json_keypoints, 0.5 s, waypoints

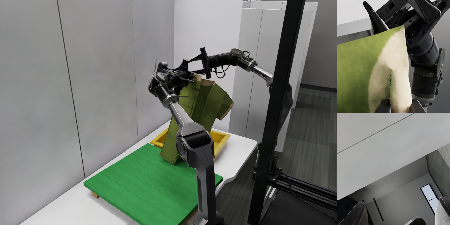R 362 -183 518, 65 75 -13, -40 19 -90, 45. L 289 -49 527, 1 -99 -11, -23 -11 97, 11. Camera -238 874 866, 51 -74 -43, -82 -57 0
{"right": {"points": [284.0, -273.3, 533.8, 374.7, -189.4, 547.0, 349.1, -177.4, 489.0]}, "left": {"points": [288.6, 70.1, 540.0, 285.6, -50.8, 541.5, 292.9, -47.4, 511.6]}}

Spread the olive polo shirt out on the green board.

{"right": {"points": [296.7, -267.5, 515.2, 382.2, -177.5, 523.5, 349.1, -164.8, 468.5]}, "left": {"points": [289.7, 74.2, 534.8, 286.9, -45.8, 544.5, 287.1, -45.8, 524.5]}}
